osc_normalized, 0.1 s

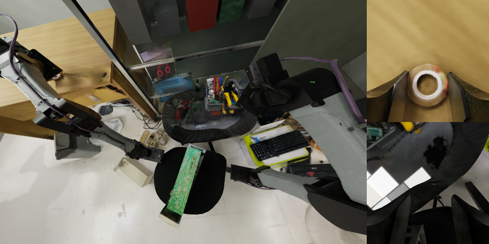R 278 -176 229, 50 -13 -86, -35 -93 -6, 51. L 283 774 317, 45 74 -50, 85 -52 0, 48. Camera 18 10 657, 32 16 -93, 20 -98 -10

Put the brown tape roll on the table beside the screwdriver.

[0.000, 0.000, 0.000, 0.000, 0.000, 0.000, -0.20, 0.000, 0.000, 0.000, 0.000, 0.000, 0.000, 0.87]
